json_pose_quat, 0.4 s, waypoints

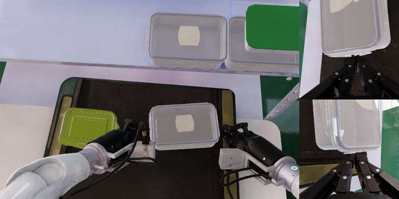R 549 -154 128, 59 49 -64, 70 7 71, 0. L 524 52 116, 56 -47 -68, -80 -9 -60, 0. Camera 228 20 1060, 38 4 -92, 10 -100 0
{"right": {"position": [0.549, -0.154, 0.128], "rotation": [0.099, 0.540, 0.726, 0.415], "gripper": 0.000}, "left": {"position": [0.524, 0.052, 0.116], "rotation": [0.051, -0.623, 0.673, -0.396], "gripper": 0.000}}

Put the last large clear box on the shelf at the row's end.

{"right": {"position": [0.544, -0.144, 0.134], "rotation": [0.087, 0.535, 0.728, 0.419]}, "left": {"position": [0.525, 0.044, 0.128], "rotation": [0.048, -0.619, 0.671, -0.405]}}
